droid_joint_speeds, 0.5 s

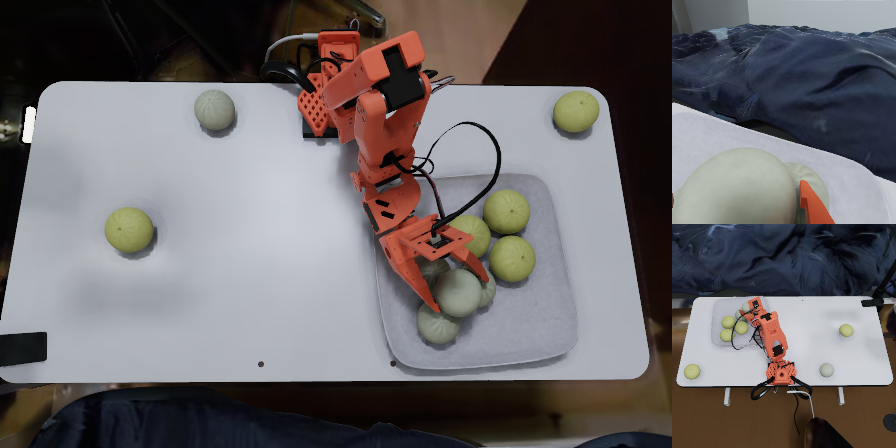R joints -26 24 63 -77 91, 241 115 64, 90 41 -16, 41 -91 0, 54. Camera 269 -19 531, -23 3 -97, 2 100 2

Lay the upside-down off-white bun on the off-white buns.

[-0.01, 0.01, 0.00, -0.02, -0.01, 0.48]
